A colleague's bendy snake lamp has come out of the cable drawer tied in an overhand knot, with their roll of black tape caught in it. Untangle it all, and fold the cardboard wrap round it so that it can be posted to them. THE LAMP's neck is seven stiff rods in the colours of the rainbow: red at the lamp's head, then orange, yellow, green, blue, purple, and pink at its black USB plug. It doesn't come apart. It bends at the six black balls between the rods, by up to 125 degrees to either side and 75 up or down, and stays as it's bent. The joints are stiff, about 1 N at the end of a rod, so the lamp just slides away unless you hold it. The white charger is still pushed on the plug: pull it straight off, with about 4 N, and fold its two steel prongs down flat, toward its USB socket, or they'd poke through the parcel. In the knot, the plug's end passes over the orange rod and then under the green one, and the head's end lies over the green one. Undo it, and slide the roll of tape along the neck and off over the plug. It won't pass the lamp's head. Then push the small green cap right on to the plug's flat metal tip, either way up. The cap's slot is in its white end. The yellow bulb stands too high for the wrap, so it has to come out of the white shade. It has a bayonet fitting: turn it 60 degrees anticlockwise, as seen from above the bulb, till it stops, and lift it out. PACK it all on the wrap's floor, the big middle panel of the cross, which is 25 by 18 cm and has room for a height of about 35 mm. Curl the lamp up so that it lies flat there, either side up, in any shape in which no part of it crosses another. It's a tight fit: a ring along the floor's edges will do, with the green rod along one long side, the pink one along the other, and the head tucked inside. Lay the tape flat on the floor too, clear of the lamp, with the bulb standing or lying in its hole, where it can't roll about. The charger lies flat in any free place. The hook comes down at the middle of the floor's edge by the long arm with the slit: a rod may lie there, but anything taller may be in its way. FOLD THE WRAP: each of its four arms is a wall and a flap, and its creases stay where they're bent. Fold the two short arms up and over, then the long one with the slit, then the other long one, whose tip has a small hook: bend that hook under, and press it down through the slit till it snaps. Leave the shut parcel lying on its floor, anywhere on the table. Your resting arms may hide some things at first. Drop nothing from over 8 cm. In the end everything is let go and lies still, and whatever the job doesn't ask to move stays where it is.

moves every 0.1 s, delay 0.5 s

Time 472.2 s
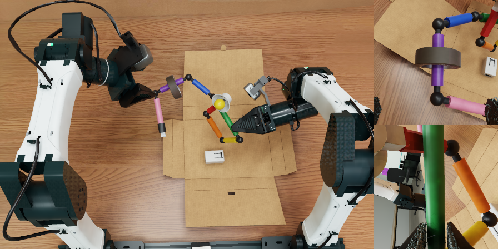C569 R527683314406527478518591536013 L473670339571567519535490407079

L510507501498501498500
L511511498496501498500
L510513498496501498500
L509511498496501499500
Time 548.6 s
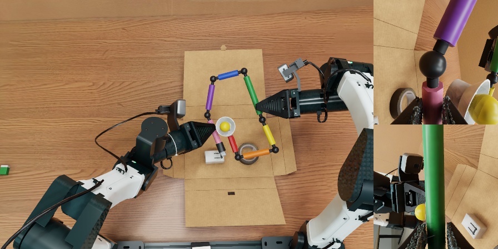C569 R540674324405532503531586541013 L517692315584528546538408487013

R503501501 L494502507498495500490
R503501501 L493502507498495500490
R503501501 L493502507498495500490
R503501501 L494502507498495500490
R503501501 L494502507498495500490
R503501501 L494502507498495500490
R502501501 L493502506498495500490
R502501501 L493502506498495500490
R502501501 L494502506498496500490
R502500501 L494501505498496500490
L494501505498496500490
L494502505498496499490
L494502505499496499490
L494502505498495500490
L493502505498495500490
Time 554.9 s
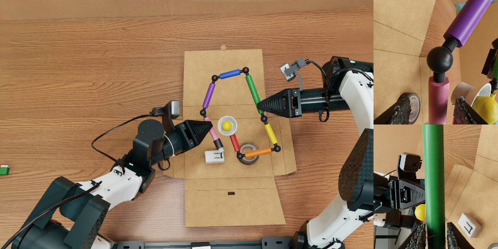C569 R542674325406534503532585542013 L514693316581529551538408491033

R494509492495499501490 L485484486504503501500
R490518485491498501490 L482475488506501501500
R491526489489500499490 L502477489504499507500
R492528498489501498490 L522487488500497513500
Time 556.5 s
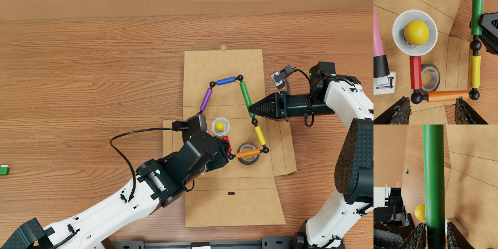C569 R539690330408538506538589523013 L523690302552567553576435508033

R498514495495499498490 L528494512504495500500
R498514495496498498490 L522496516503498497500
R498514495496498498490 L521499514502500497500
R500510499498499498490 L516501509
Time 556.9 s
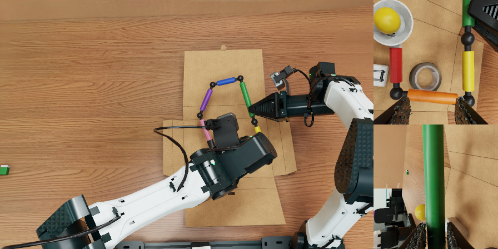C569 R539690330408538506539590521013 L535688301527579555589458517033

R502506502500500498490 L511501507
R504504504 L510499506
R505502506501500498490 L511499505
R505500508502500498490 L511500505
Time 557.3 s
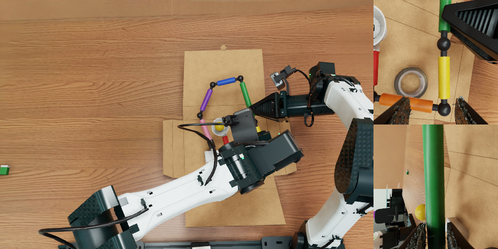C569 R539690330408538506539590520013 L542686304522578558589460520033

R505499509503500498490 L511500504
R506499509503501498490 L510501504
R506498509503501498490 L510501504
R506499508502501498490 L510501504
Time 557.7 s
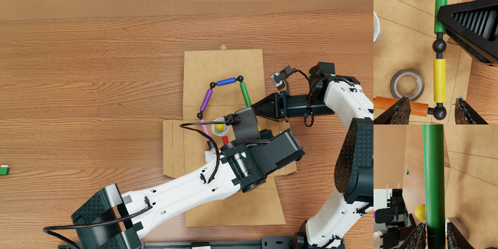C569 R539690330408538506539590520013 L543686305523578558589459520033

R506499507502501498490 L510501504
R505501506 L510501504
R505501505 L508501503
R505501505 L505500502
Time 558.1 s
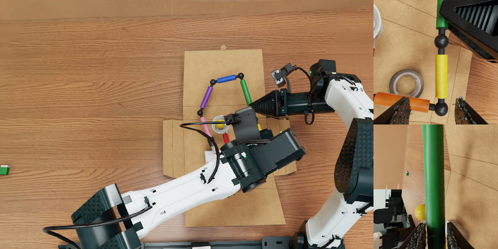C569 R539689331408538507539590522013 L543686305523578558589459520033

R505501505 L503499501
R505501505 L503499500
R505501505 L502499500
R505501505 L502499500
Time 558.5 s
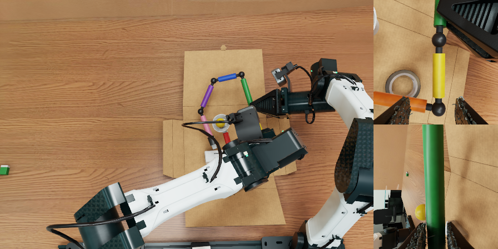C569 R540689331408538508539589523013 L544686306523578559589458520033

R504502504 L502499500
R502503503 L502499500
R501503501 L502499500
R501503501 L502499500
R501503501
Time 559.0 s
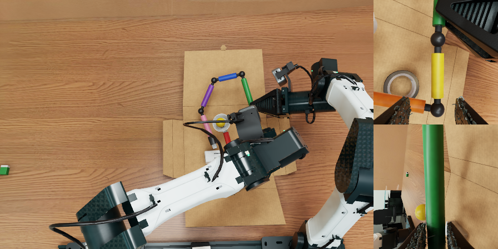C569 R540688332408538508539589523013 L545686306523578559589458520033

R501503501
R501503501
R501503501
R501503501
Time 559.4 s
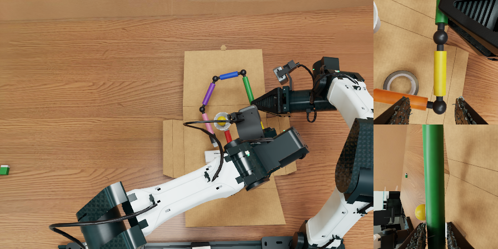C569 R541688333408539509540589523013 L545686306524577559589458520033

R501503501
R501503500
R500504500
R500503500
R500503499
R500503499
R500502499
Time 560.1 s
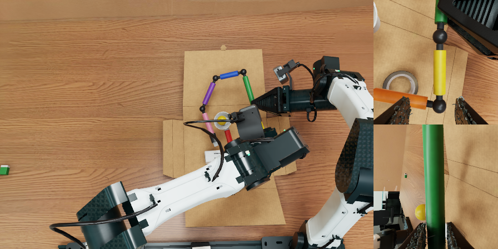C569 R541688333408539509540588524013 L545686306524577559589458519033

R500502499 L504506510498502497507
R500502499 L507510519496504495508
R500502499 L504513520495504496500
R500502499 L503516514495504499500
R500502499 L506514508497504499500
R500502500 L506512506498504499500
L503511506
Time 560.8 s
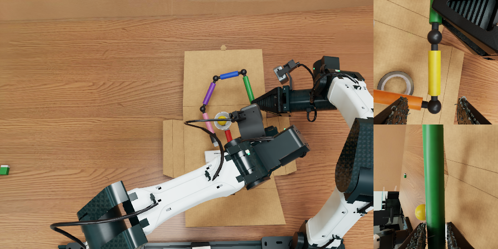C569 R541688333409540509541588524013 L547686308527577558588455519038

L501509506
L501510505
L501509505
L500505504
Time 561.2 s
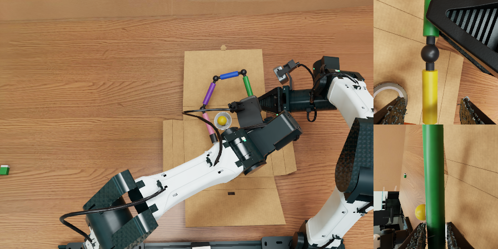C569 R541688333409540509541588524013 L548691313530578555587454518040

L499502502
hold
hold
L499500499500499501500
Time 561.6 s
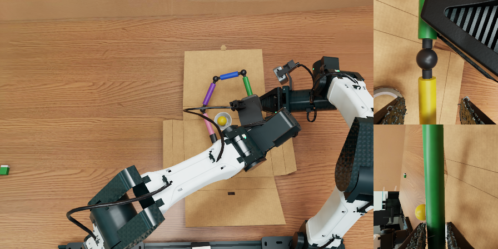C569 R541689333409540509540588523013 L549694315532578554587454517040

L499500496
L499500496
L498501497
L497501498
L497501498
L497501498
L498501497
L497501498
L498500499
L498500499
L498500499
L498500499
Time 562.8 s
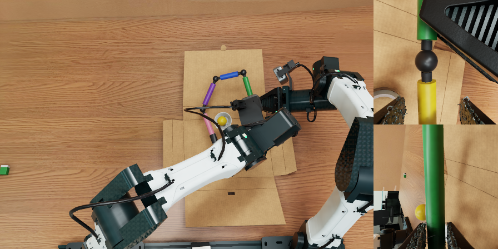C569 R541689333409540509540588524013 L549694316531579553587454517040

L498500499
L498500499
hold
hold
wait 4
